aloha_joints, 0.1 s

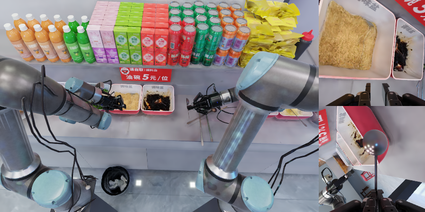R joints 67 -62 117 -90 -38 155, 457 -171 165, -15 92 -35, -53 -38 -76, 5. L joints 71 -69 137 -183 -120 144, 459 195 143, 17 -58 -79, 13 -79 60, 23. Camera -132 1 1052, 56 -1 -83, 2 -100 3
[1.240, -1.196, 2.393, -3.188, -2.087, 2.516, 0.26, 1.162, -1.085, 2.043, -1.570, -0.658, 2.706, 0.06]

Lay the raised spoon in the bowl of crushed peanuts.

[1.203, -1.147, 2.436, -3.373, -2.119, 2.426, 0.26, 1.185, -1.037, 2.023, -1.455, -0.600, 2.328, 0.00]
